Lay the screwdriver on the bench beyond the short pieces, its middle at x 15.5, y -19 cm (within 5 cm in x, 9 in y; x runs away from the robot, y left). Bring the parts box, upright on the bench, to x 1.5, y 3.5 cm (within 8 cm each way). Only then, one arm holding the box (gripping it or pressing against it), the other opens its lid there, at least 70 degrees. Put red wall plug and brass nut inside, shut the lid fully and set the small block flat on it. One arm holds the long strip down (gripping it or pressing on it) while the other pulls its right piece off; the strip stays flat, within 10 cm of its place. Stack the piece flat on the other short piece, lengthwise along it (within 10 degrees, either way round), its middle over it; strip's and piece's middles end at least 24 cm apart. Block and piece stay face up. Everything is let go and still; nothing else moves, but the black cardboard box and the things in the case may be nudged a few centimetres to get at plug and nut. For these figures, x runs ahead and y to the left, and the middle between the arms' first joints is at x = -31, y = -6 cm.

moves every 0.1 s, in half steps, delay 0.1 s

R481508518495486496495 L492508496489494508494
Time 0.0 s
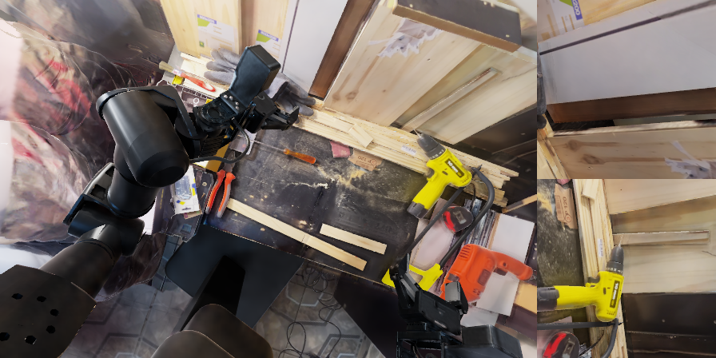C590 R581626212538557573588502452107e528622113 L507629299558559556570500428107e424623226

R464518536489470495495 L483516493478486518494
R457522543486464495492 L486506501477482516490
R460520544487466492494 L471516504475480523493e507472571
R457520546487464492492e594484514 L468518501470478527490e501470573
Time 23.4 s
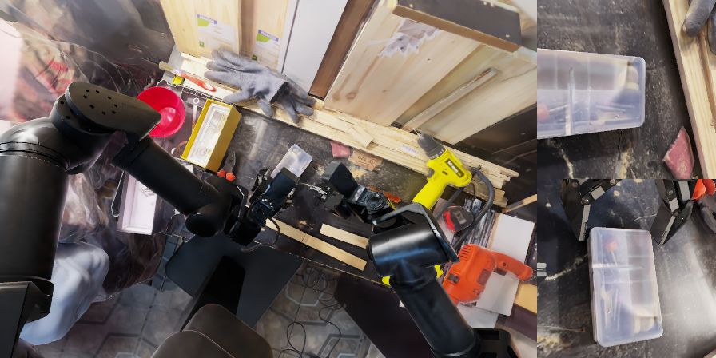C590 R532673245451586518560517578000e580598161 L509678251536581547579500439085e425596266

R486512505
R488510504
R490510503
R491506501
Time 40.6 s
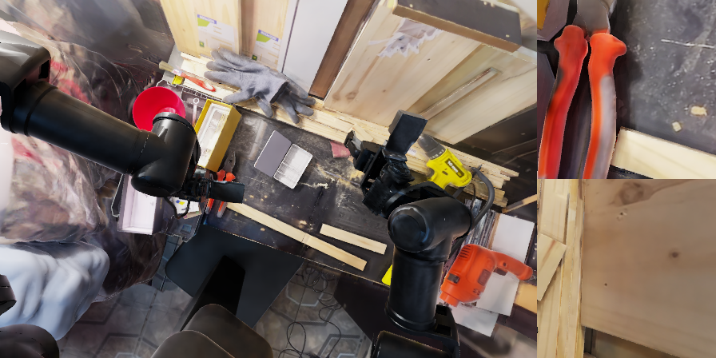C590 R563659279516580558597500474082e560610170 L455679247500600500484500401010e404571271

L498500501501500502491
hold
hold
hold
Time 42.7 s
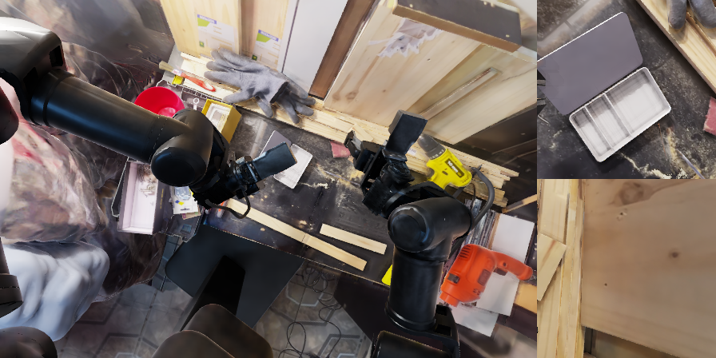C590 R563659279516580558597500474082e560610170 L496661256528595516547501412010e410574273

L563508519501466494491
L563510519502466496491
L561512520502466499491
L562512517500466497491
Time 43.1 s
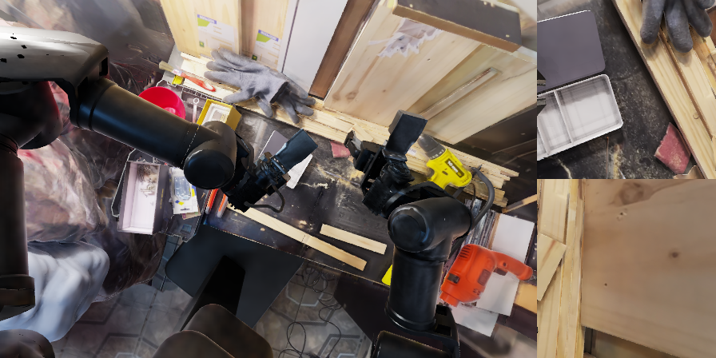C590 R563659279516580558597500474082e560610170 L509662261526593525567501426010e420580274

L561514520500466497491
L554516517500470500491
L534512510500482500491e533528488
L518522504500490500491e518524487
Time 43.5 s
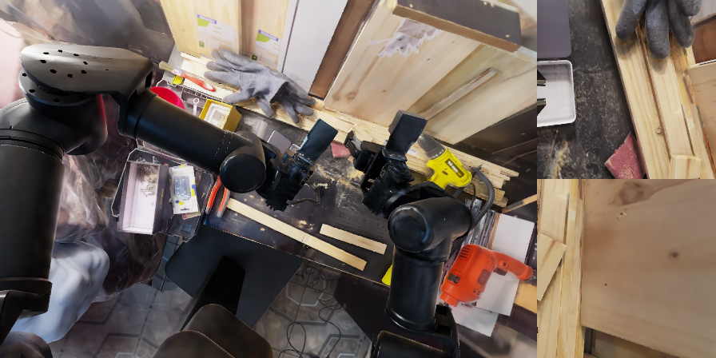C590 R563659279516580558597500474082e560610170 L521665265521593531582500443010e431587272

L511534505500492500491
L511532502500492500491
L506526501500494500491
L500522497
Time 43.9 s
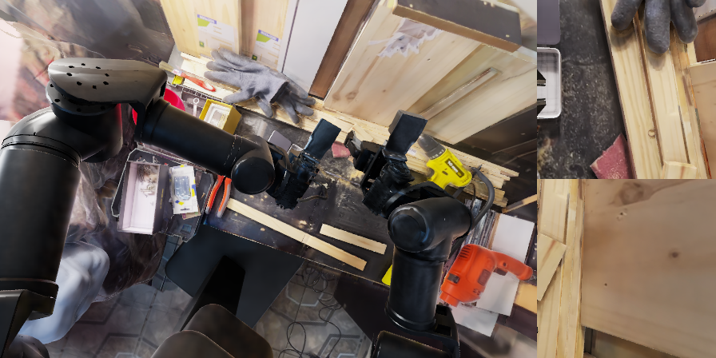C590 R563659279516580558597500474082e560610170 L524670266520592532585500448010e435591270

L496520498
L498518497
L497518500
L499516498
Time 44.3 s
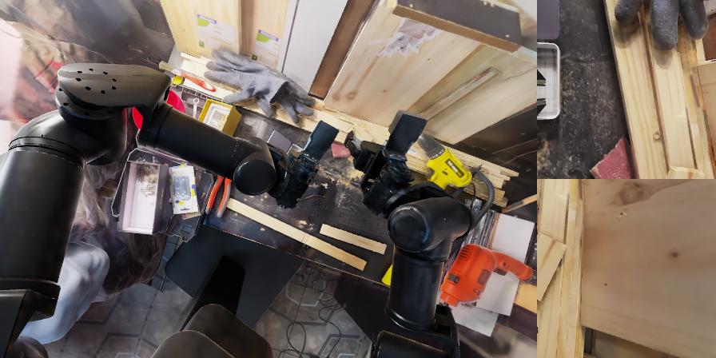C590 R563659279516580558597500474082e560610170 L524674266520592532586499448010e435592269

L496516498
L498514497
L496508498
hold
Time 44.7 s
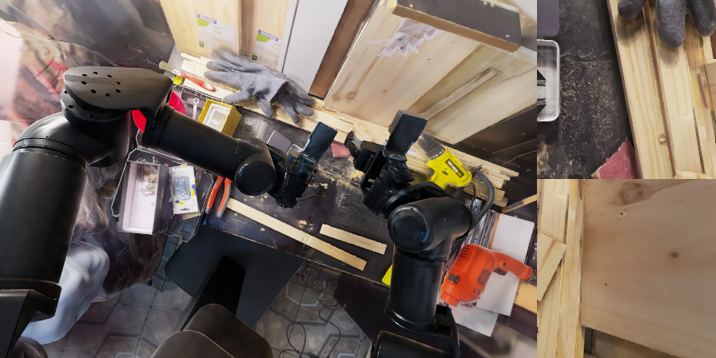C590 R563659279516580558597500474082e560610170 L524676266520593532586500448010e436593269

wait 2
L499502498498500501514
L499502498498500501513
L500500500500500500510
hold
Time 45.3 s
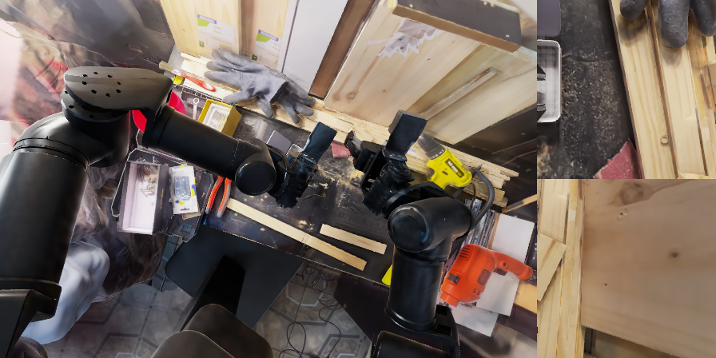C590 R563659279516580558597500474082e560610170 L524676266520593532586500448020e436593269

hold
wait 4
L497470500
L493440500
L496424505
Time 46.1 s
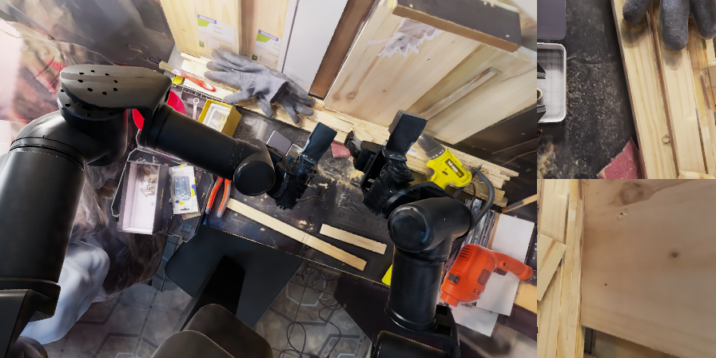C590 R563659279516580558597500474082e560610170 L523673265519593531586500448022e435592270

L499452506
Re519490499 L478466504500496500500
Re523488498 L451464503497494502500
R509502499 L465472503
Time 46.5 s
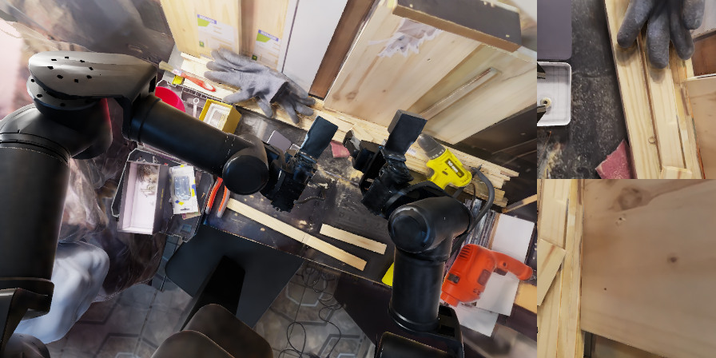C590 R562658279515580558597501474082e561609170 L519663265518593531586500450022e430588272

R500506503500516500500 L464476504498496501507
R495510506501532502500 L450472502497494502507
R481516508501536504500 L437472506497492502507
R483516507499536506500e472506515 L436474504496492501500
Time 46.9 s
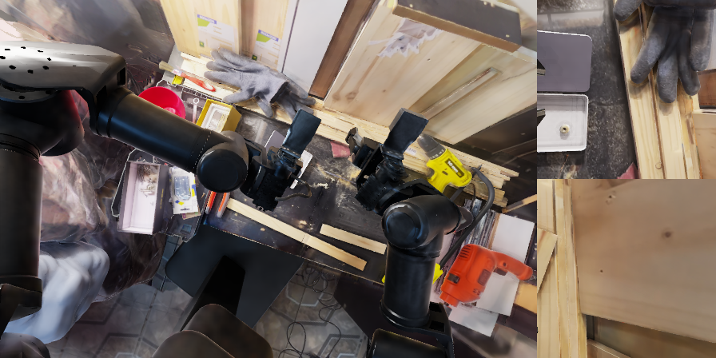C590 R565659280526579556591498459082e557610171 L509658266516594530588500453028e421584272

R485520511501536504500e480498517 L435478502496494501500
R495524511500534500500 L437480501497494502500
R491536509498520501500 L434484501497494502500
R495546506498508504500 L434488503496494501500
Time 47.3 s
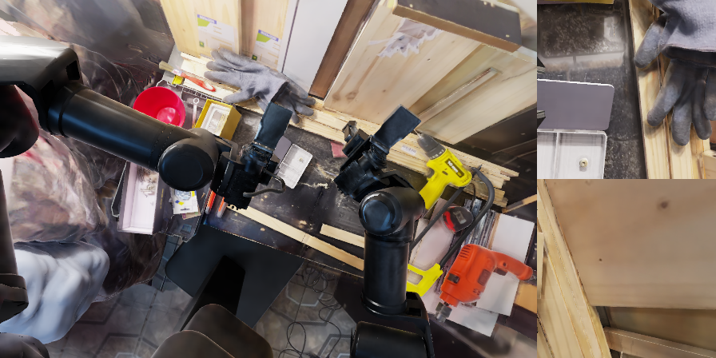C590 R564663282538579548579500438082e551612175 L496654266513595527590500457030e408578271

R501540502e520486508 L431494503494492502500
R501528502e527484507 L432496502495494504500
R512512499 L432498502495494504500
R508504497 L432498502494494502500
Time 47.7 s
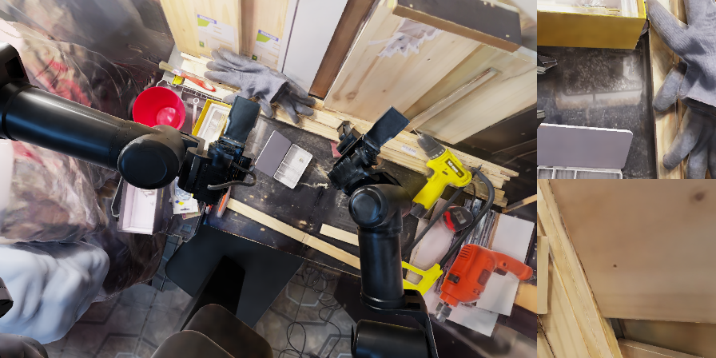C590 R563670283538580547578501437082e552610176 L482652266511596524592500461030e396571267

R505502496499502498472 L430500501494494502500
R505502496500502500472e524488502 L428502500495494504500
R505502496500502500481e528486502 L428502500495494504500
R512502496498500497490 L428502500494494502500
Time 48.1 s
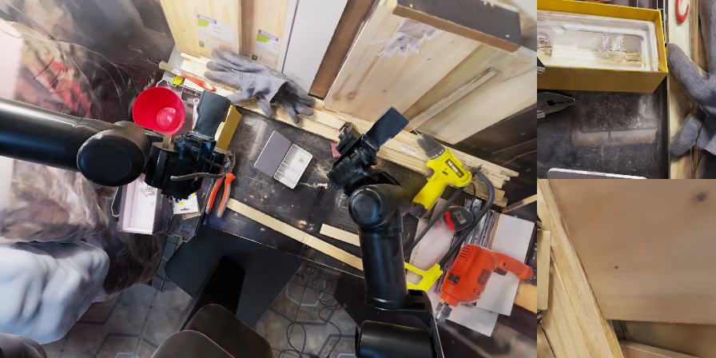C590 R563670283538580548577501437064e553609177 L468652267509597521594499465030e386563261

R503502498498500501490 L427500501495494504500
R499502498498500501490 L427500501494494505500
R492476486500492500490 L430502499494494505500
R487450475500486500490e552490470 L428502503495492504500
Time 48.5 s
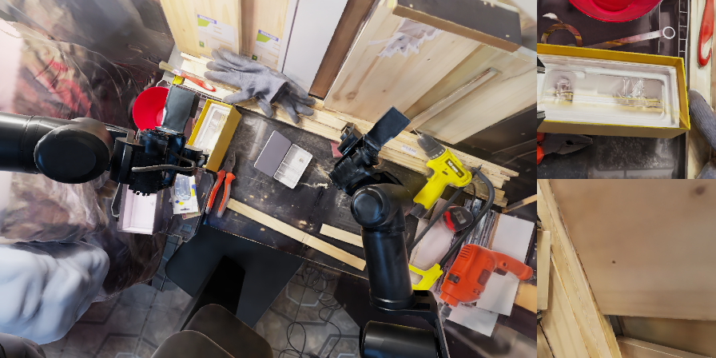C590 R563669282538580547578500438064e556608176 L454652266507598516595499468030e378554254

R491458474500476500490e560486467 L428502503495492504500
R500476476500468497490 L426502504495494504500
R501488474502472499490 L432502502495494504500
R499492478500478500490 L441500503496494505500
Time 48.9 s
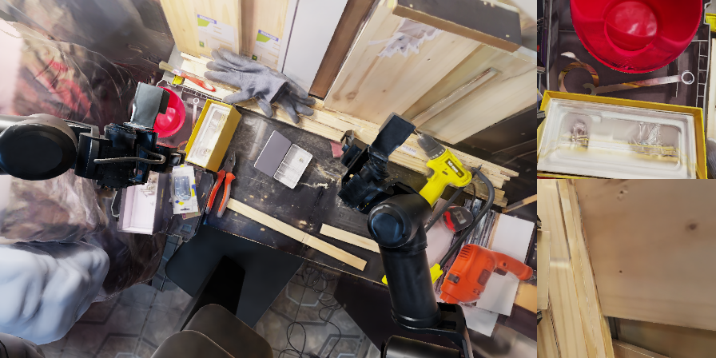C590 R561663277528580553588500453064e565607170 L441653266505599512596499472030e373546247

R497494482500480500490 L454500504497496502500
R497496492500488500490 L472500503
R500498493499492498490 L475502503500498503500
R496496491500490500490 L476502500497498502500
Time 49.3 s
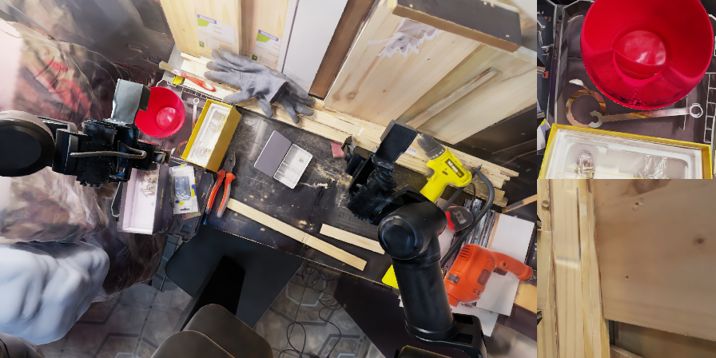C590 R561662275522580556593500463064e570605166 L433652267504599511597499475030e371542242

R499496491500490500490 L474502501
R499498491500492500490 L480500502
R497498492498492501490 L482500503
R497498492498492501490 L484500502498498501500
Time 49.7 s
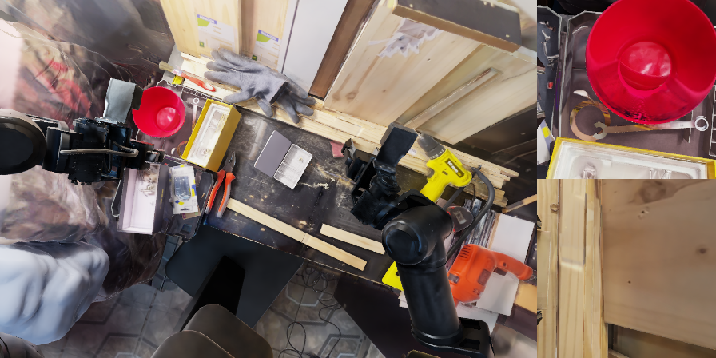C590 R561661273519579558595500469064e572604165 L430653267503600509597499475030e370540241

R498498497500494500490 L484500502
R496498495500494500490 L484500502
R495498494 L484502502500498503500
R498500497 L490502500
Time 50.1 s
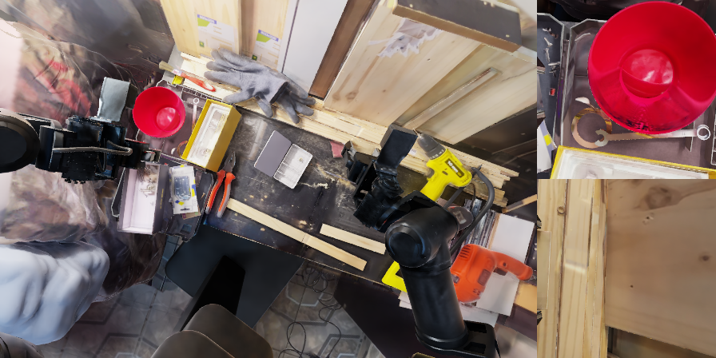C590 R560661272517579558596500473064e573603164 L427652267503600509597499476030e370539240

L496500501
hold
hold
hold
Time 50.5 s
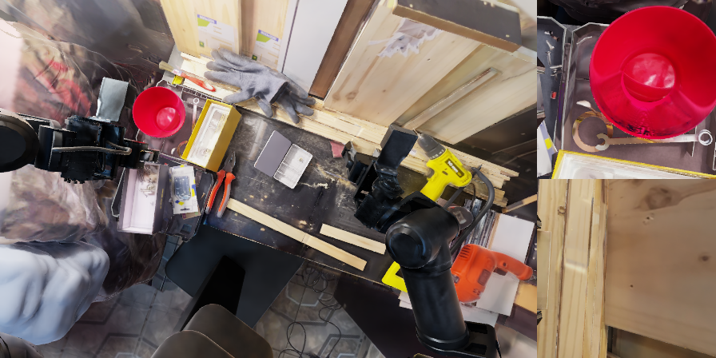C590 R560661272517579558596499473064e574603164 L426653267502600508597500477030e370539240

hold
hold
hold
L501504504497500500494
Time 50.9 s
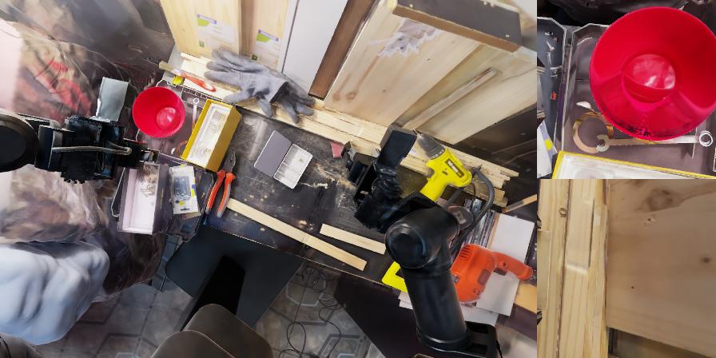C590 R560661272516580558596500473064e574603164 L426653267502600508597500477030e370539240

L504510505496500501494
L506510508496500501500
L505510504496500501493
L505512506496500501494
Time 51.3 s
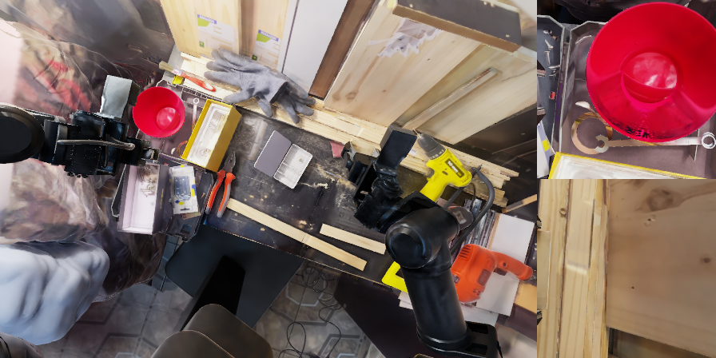C590 R560661272516580558596500473064e574603164 L427654268501600505597500477024e370541242

L504510502
L502510503
L501512502498500501500
L502514499
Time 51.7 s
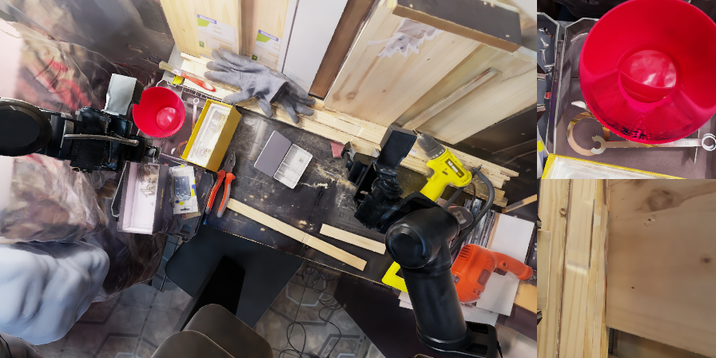C590 R560661272516580558596500473064e574603164 L427656268501600503597500477020e371543244

L500514497
L499514498497500500500
L500514497
L500514497
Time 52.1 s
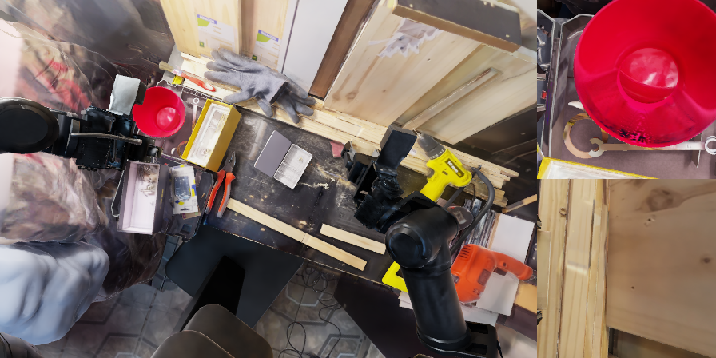C590 R560661272516580558596500473064e574603164 L427659269500600502597500477020e372545245

L500514497
L499514498497500500500
L500514497
L500514497
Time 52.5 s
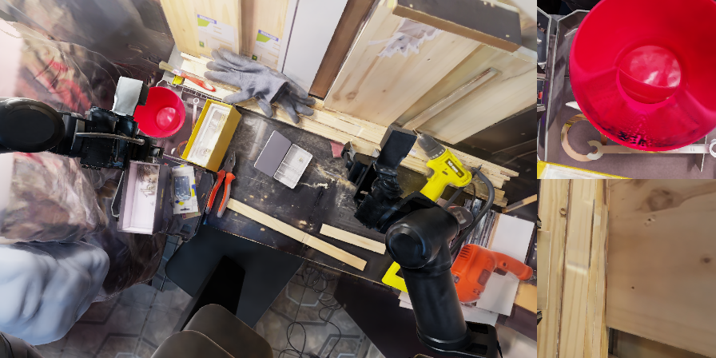C590 R560661272516580558596500473064e574603164 L427661268501600501597500477020e373546247

L500514497498500501500
L499514498
L502514499497500500500
L500514497
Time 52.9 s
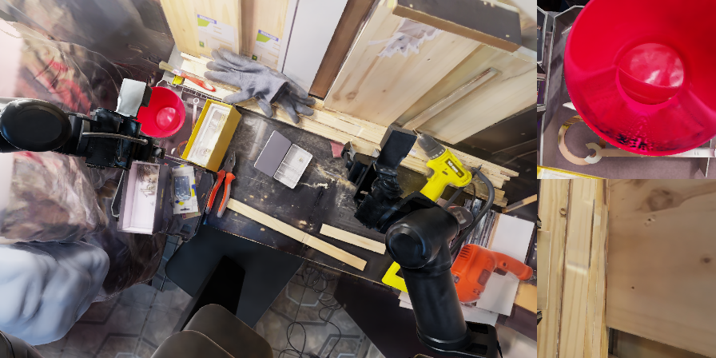C590 R560661272516580558596500473064e574603164 L427664268500600500597500477020e374548248

L499514496
L499514496497500502500
L499512496
L500508493
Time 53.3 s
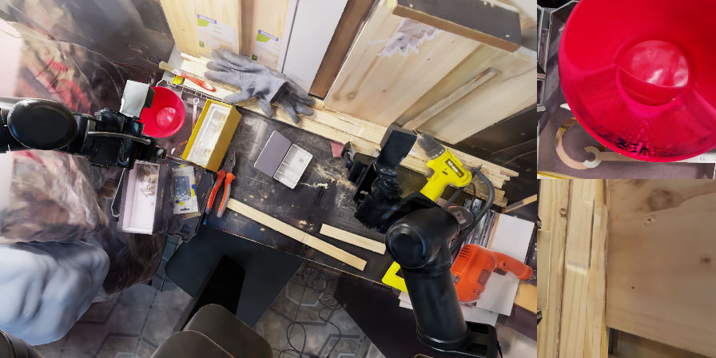C590 R560661272516580558596500473064e574603164 L427666268499600499597500477020e374549249

L498508487497500500500
L499506486
L499504486496500501500
L498502484
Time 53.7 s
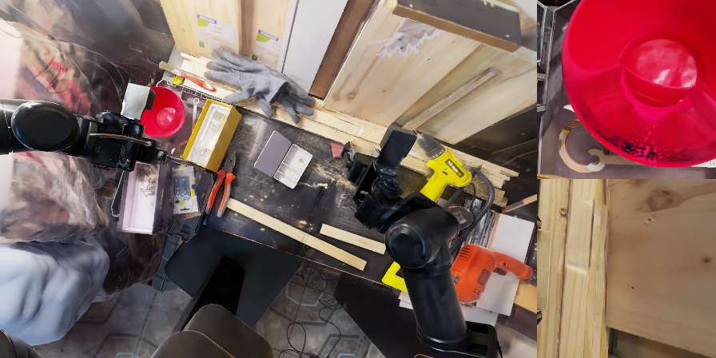C590 R560661272516580558596500473064e574603164 L426668267499600497597500477020e374550250

L498502484
L498500484497500500500
L497500482496500501500
L498500484
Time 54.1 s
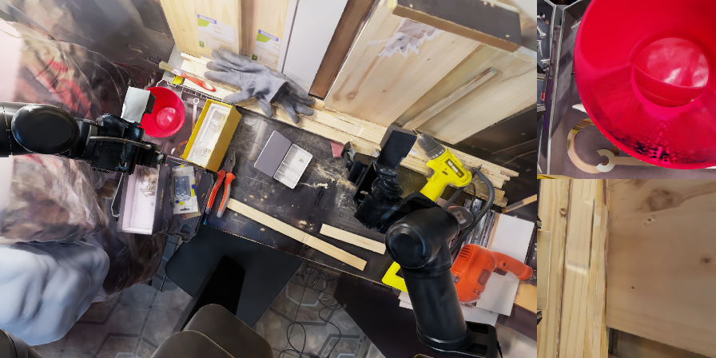C590 R560661272516580558596500473064e574603164 L426668264499600496597500478020e374550249

L497502482496502501500
L497502482
L497502482
L497500482496500501500
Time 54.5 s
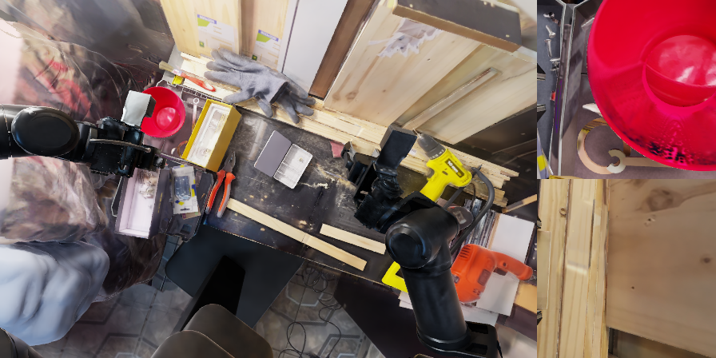C590 R560661272516580558596500473064e574603164 L425668262498600494597500477020e374549249

L497500482
L497500485
L497502490
L500502493
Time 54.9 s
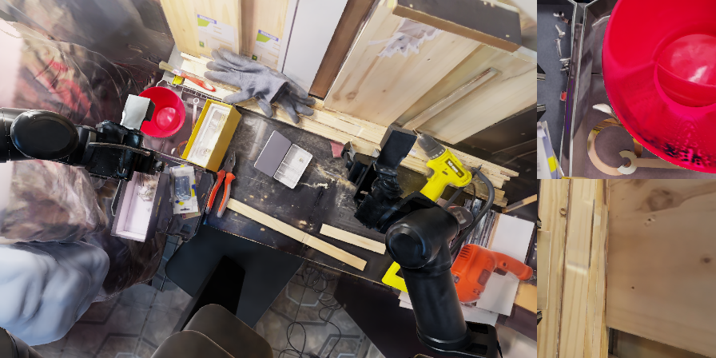C590 R560661272516580558596500473064e574603164 L425668259498600492597500477020e374549249

L502500496
L502500496
L502500496
L502500496
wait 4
L502504503494500502500
L505506506490500503500
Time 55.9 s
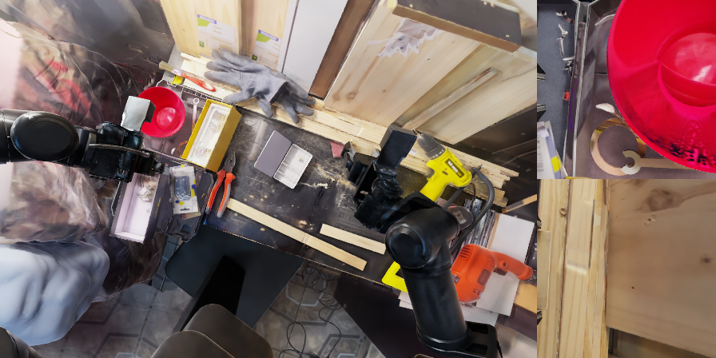C590 R560661272516580558596500473064e574603164 L425668258498600491597500477020e374549249

L507508517491500501500
L506508518491500501500
L503510515
L501512512
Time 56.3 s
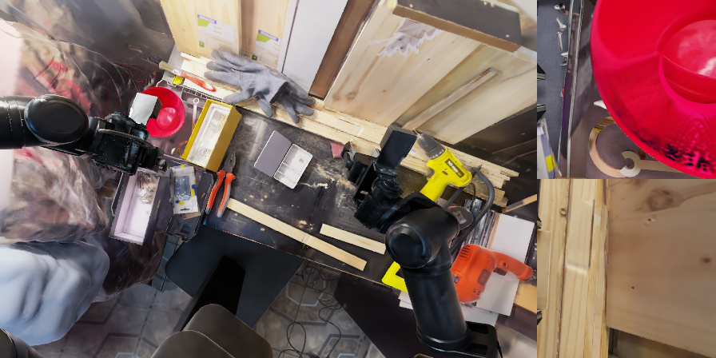C590 R560661272516580558596500473064e574603164 L426670259496598483597500477020e376553252

L501508504
L500508503503498500500
L498512504
L499510498
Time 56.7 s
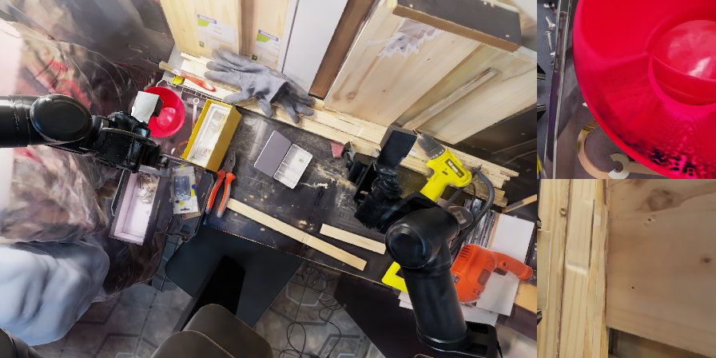C590 R560661272516580558596500473064e574603164 L426672260496599484597500477020e377554253

L498510501506500498500
L498512504510500497500
L498508497506500498500
L499510498507500500500
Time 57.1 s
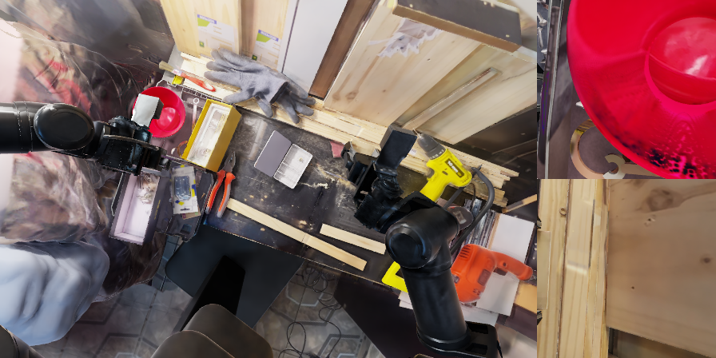C590 R560661272516580558596500473064e574603164 L426674261498599489597500477020e377554253

L498512501509500499500
L498508497
L497508500507500500500
L500512503512500499500
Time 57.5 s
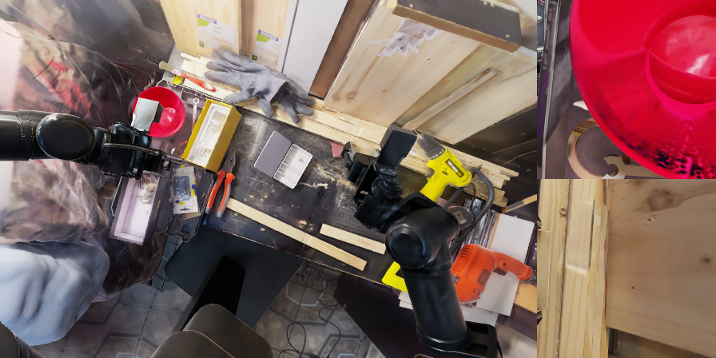C590 R560661272516580558596500473064e574603164 L426676261499600494597500477020e377554252

L498510494506500498500
L496506495
L497506500
L498506501
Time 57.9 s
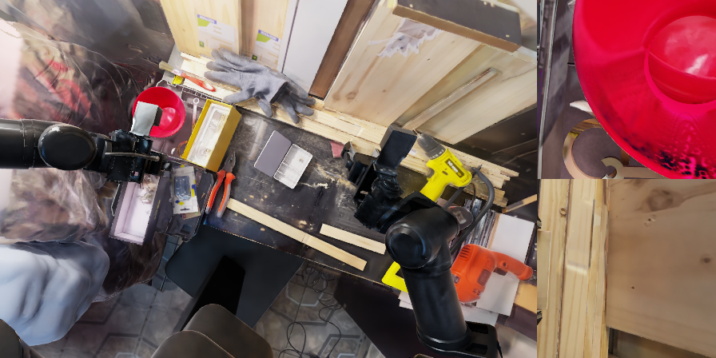C590 R560661272516580558596500473064e574603164 L426677261500600498597500477020e376555252

L500508503
L498506504
L497502502
L497502502500500500481
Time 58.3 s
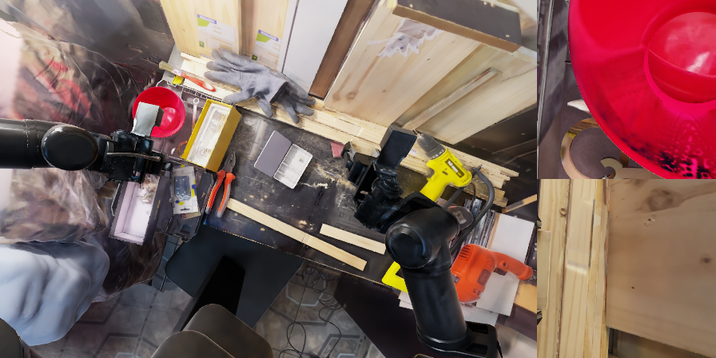C590 R560661272516580558596500473064e574603164 L426678261500600498597500477020e377555253

L498502501500500500481
L497500502501500502491
L498500501500500500492
L500500500500500500492
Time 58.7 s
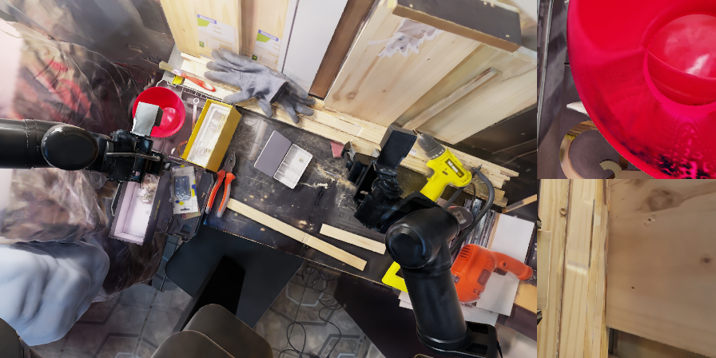C590 R560661272516580558596500473064e574603164 L426679261500600498597500477009e377555252

L500500500500500500492
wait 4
L500454503
L501406504
L511384522
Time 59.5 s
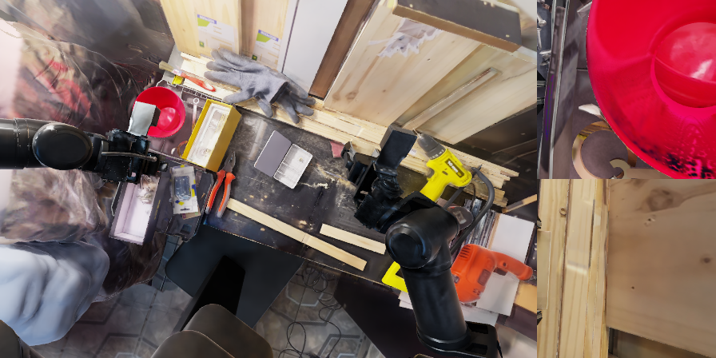C590 R560661272516580558596500473064e574603164 L425673260499600497597501477009e375552250

L514386529
L535412529508502497492
L558436525509504496492
L573466512508506494492
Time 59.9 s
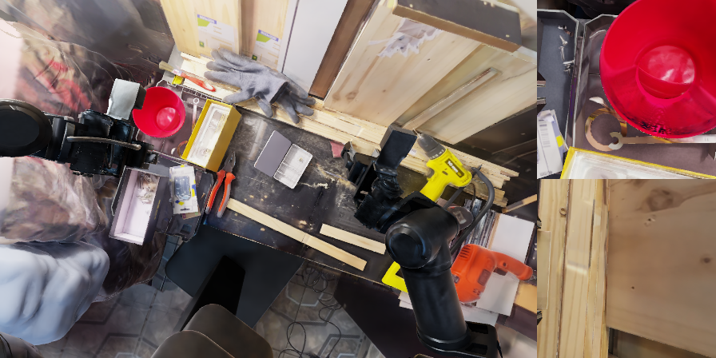C590 R560661272516580558596500473064e574603164 L429653264499600499597501477009e372543244

L576490510511508495492
L577500501508508494492
L576500502506508495492
L576498502509506496492
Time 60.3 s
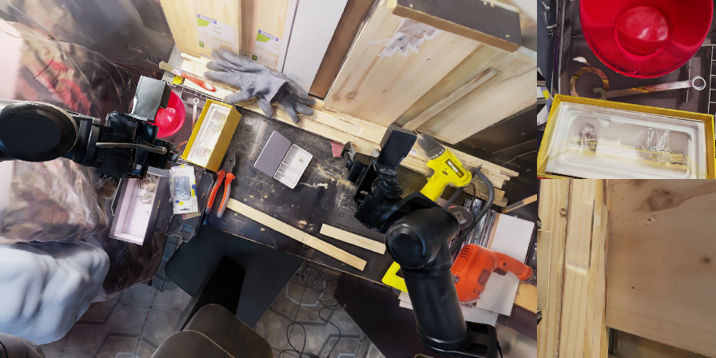C590 R560661272516580558596500473064e574603164 L443651266501600505596500473009e375548249

L577498501508506494492
L576500500506508495492
L574500503509508496492
L577500504508506494492
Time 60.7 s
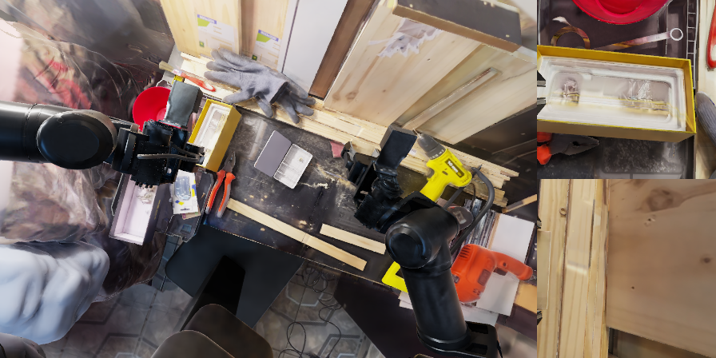C590 R560661272516580558596500473064e574603164 L458651266503599511595500468009e381557257

L576500502506506495492
L575500505509506496493
L575500505509506496493
L573502502506506495493
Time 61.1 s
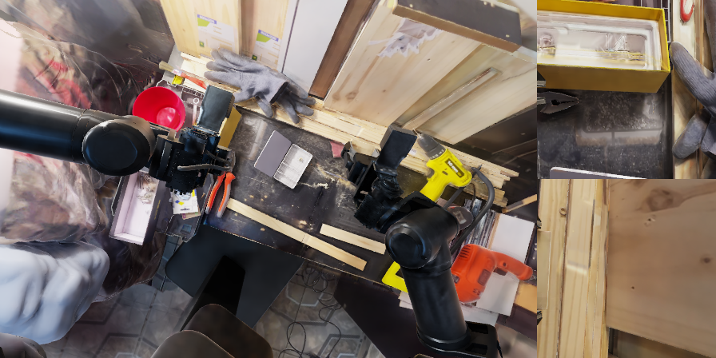C590 R560661272516580558596500473064e574603164 L472652267506598517594500465009e390566264

L572504505508506494492e549552517
L572508505509506496493e552554514
L570514499506504495493
L570518499506504495493
